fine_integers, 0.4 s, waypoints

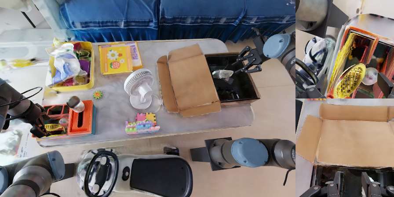R 400 -557 244, 1 43 -90, 100 4 3, 41. L 210 388 123, -24 -8 -97, 91 31 -26, 87. Camera 33 -14 827, 37 -11 -92, -11 -99 7
40008,-55655,24396,-19383,-20272,-4654,4145,20999,38775,12275,-17281,-24184,3171,8745

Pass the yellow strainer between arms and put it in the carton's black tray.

40001,-55642,24389,-19387,-20269,-4656,4186,20892,38713,11859,-17282,-24181,3169,2803
